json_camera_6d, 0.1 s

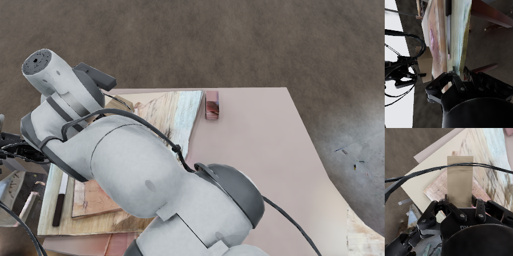R -277 -10 910, 12 37 92, 86 43 -29, 69. L -442 85 958, 87 23 44, -49 51 70, 30. Camera 853, 0 -56 -83
{"right": {"position": [-0.277, -0.010, 0.910], "rotation": [0.502, -0.824, 0.264, 0.856, 0.430, -0.286], "gripper": 0.069}, "left": {"position": [-0.442, 0.085, 0.958], "rotation": [0.068, 0.827, -0.558, -0.494, 0.514, 0.701], "gripper": 0.030}}

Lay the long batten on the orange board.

{"right": {"position": [-0.276, -0.011, 0.908], "rotation": [0.504, -0.823, 0.262, 0.854, 0.431, -0.291], "gripper": 0.029}, "left": {"position": [-0.442, 0.085, 0.958], "rotation": [0.069, 0.827, -0.558, -0.494, 0.514, 0.701], "gripper": 0.000}}
